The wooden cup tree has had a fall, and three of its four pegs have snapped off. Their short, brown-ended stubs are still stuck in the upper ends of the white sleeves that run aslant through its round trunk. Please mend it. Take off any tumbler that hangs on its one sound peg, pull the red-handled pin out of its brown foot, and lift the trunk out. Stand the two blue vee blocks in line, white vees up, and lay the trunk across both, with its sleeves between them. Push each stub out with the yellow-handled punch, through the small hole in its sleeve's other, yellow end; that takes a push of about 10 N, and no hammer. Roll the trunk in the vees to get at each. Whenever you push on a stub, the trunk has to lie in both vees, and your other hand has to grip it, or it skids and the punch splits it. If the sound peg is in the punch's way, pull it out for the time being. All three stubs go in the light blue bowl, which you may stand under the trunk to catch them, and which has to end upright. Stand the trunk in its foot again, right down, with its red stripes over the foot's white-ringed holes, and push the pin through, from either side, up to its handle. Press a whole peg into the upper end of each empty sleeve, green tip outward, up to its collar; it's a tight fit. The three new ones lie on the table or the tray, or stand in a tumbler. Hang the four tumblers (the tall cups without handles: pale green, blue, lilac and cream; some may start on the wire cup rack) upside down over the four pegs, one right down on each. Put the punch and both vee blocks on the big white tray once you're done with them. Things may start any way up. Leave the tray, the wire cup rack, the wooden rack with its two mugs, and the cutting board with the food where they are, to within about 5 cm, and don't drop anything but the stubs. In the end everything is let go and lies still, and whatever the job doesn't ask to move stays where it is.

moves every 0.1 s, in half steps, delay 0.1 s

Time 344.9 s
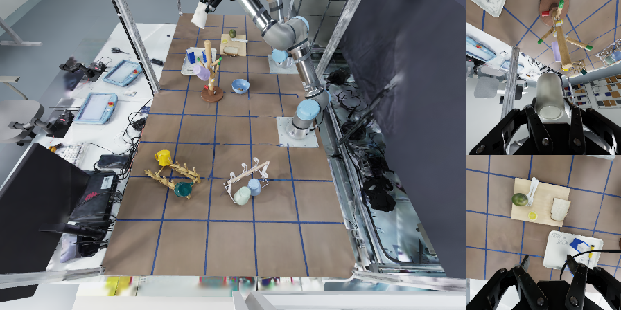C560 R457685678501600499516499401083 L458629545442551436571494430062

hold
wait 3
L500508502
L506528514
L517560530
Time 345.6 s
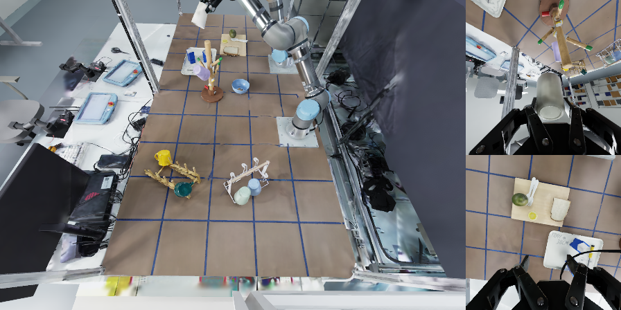C560 R457685678501600500516499401083 L458629545442551436571494430062

L533596547
L552632558
L572668564
L592694559
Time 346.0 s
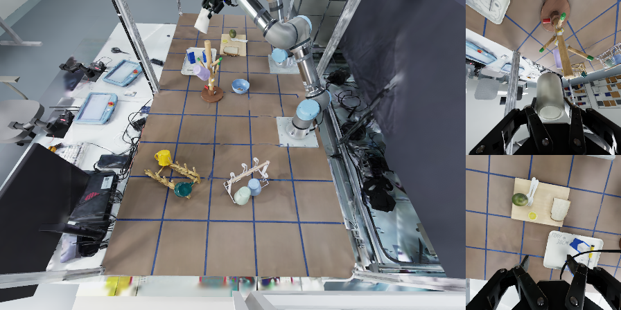C560 R457685678501600500516499401083 L461640550442551436571493430062

L610710549
L621716534
L629708518
L624690502
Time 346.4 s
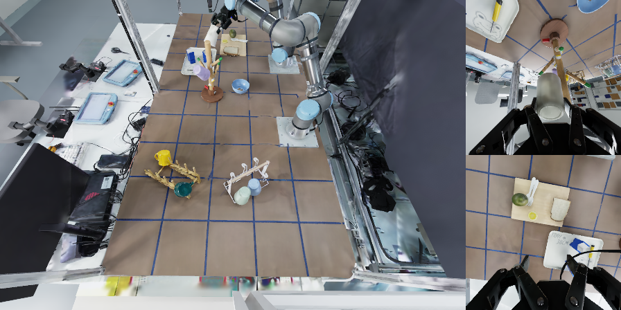C560 R457685678501600500516499401083 L473664557442551436571493430062

L612660493
L588618489
L560576490
L536542493
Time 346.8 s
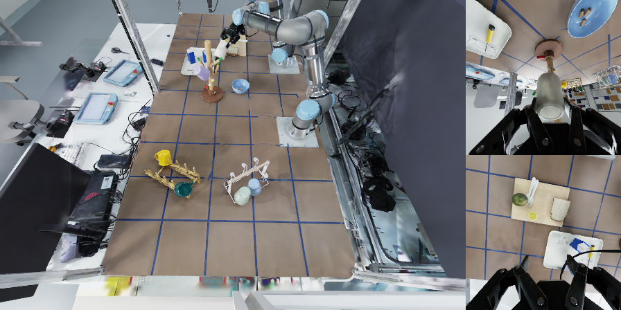C560 R457685678501600500516499401083 L487685557442551436571493430062

L520520495
L510508498
L504502498
hold
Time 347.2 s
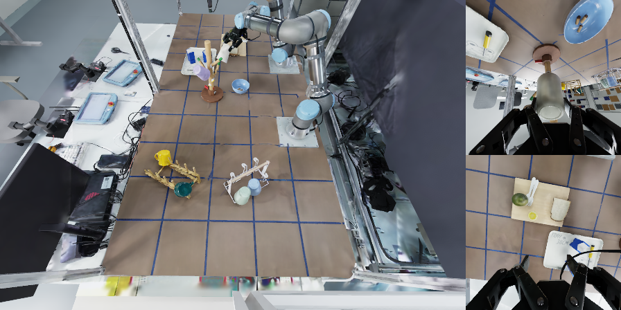C560 R457685678501600500516499401083 L490689557442551436571493430062

hold
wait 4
L494508494
L488518490502500498490
L484526484
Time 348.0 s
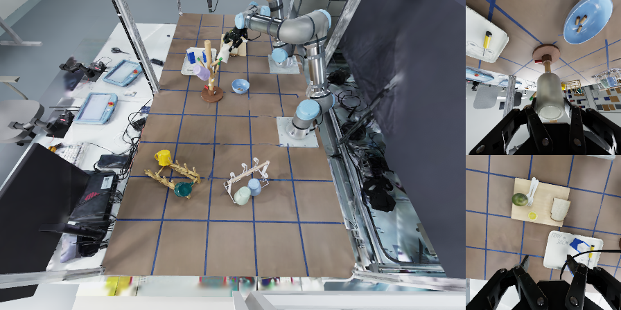C560 R457685678501600500516499401083 L490689556442551436571494430062

L483530482
L481534479
L481536479
L481538477
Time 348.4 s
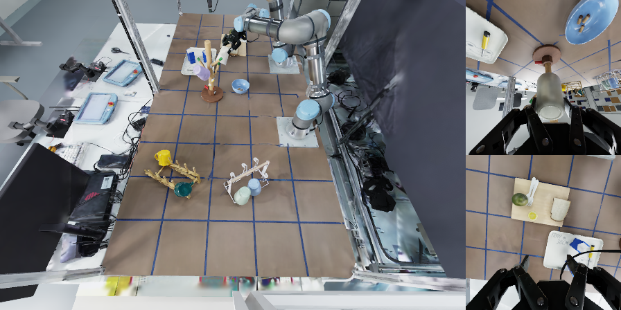C560 R457685678501600500516499401083 L488692555442552437571494430062

L481538475
L481538475
L481540473
L485534476
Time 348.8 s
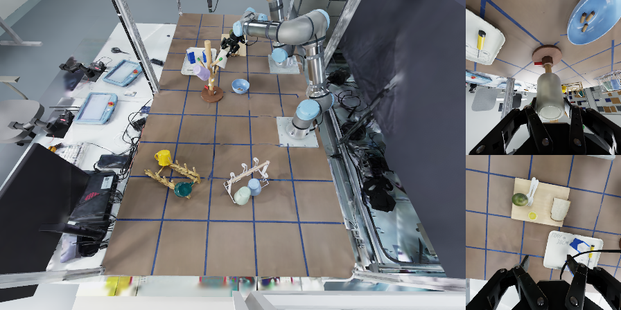C560 R457685678501600500516499401083 L486696552442552437571494430062

L485534476
L485534476
L483536476
L483538474
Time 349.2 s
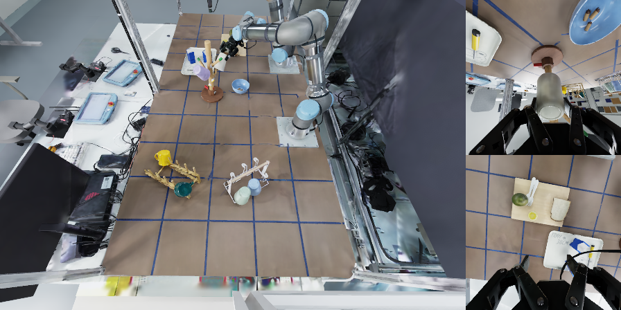C560 R457685678501600500516499401083 L484700549442552437571494430062

L481540475
L483540474
L481540475
L481542475
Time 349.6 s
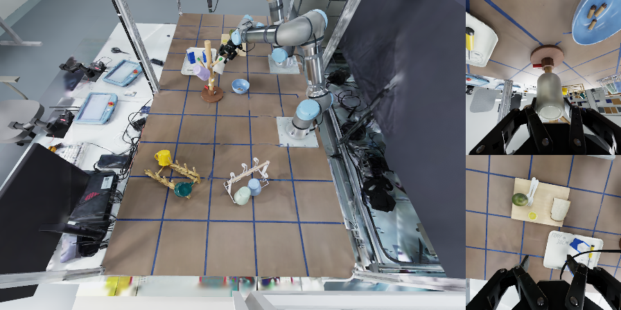C560 R457685678501600500516499401083 L482704546442552437571494430062

L481542475
L487534480498500498514
L492526486498500498513
L496518492500500498513
